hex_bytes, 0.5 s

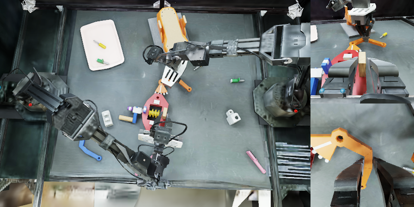R 91 899 365, 3 100 2, 48 -3 88, 13. L 40 856 206, 19 25 95, 98 0 -19, 14. Camera 937, 1 96 28, 100 -1 0

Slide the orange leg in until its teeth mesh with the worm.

82A8EB7F77E97FF87AFFF7F07FE805805800803A74
